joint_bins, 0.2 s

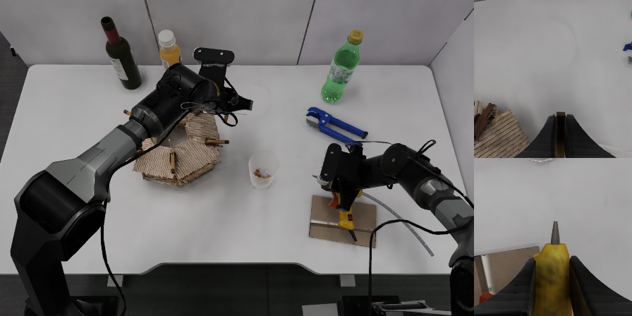R joints 3 90 -46 28 42 -90, 289 -218 100, 20 37 -91, 95 -31 9, 23. L joints -35 114 -102 4 50 -23, 433 14 194, 42 -28 -86, -29 -94 16, 6. Camera -5 -8 859, 42 0 -91, 1 -100 0

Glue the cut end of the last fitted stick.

120 134 131 119 128 115 0 134 134 117 122 139 157 0
